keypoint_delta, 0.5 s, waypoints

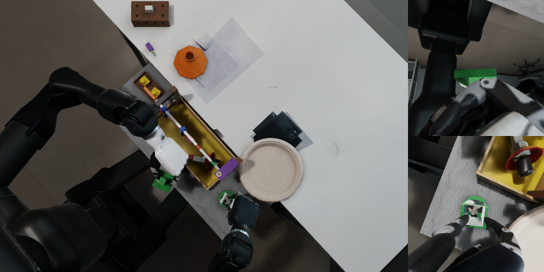R 84 1044 -113, -27 96 10, 40 2 92, 22, tips -11 87 178, -16 131 188, -23 87 125, -40 84 125, -57 84 116. L -120 934 -41, -34 60 -72, 90 -2 -44, 16, tips 21 100 168, 22 144 173, 26 104 118, 46 107 114, 62 108 107. Camera 1102, 0 100 10, 100 0 0

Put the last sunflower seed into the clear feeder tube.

R472510428471488577550457605t496489501i498514500 L500500500486500507515500493t500499500i500499500
